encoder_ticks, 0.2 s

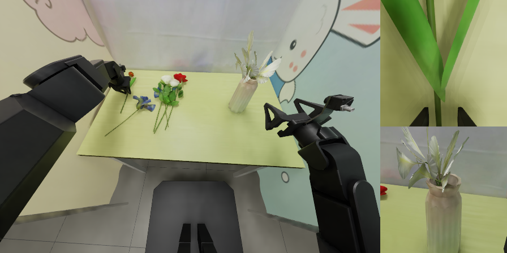R joints 19 21 -10 -133 -26 2 31, 454 -256 235, 98 18 -10, 18 -98 0, 99. L joints 66 -18 -63 1 65 -16 -59, 731 394 13, 14 0 -99, 3 -100 1, 23. Torso joints 77. Base. Camera 217 25 516, 49 0 -87, 0 -100 0
2260,2282,1933,529,1748,2074,2401,99,2803,1838,1328,2060,2782,1862,1375,23,77,0,0,2048

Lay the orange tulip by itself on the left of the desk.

2257,2282,1931,528,1746,2074,2401,100,2797,1822,1328,2110,2781,1922,1348,24,77,0,0,2048
